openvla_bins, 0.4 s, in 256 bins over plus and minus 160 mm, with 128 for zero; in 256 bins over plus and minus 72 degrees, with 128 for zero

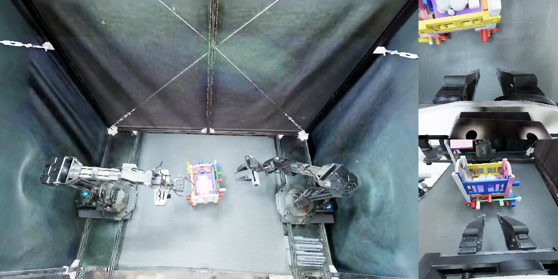R 138 189 1148, -88 33 34, -13 -86 50, 27. L -184 247 1033, 24 47 85, -2 88 -48, 27. Camera 1215, 2 -47 -88

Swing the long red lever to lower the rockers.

done
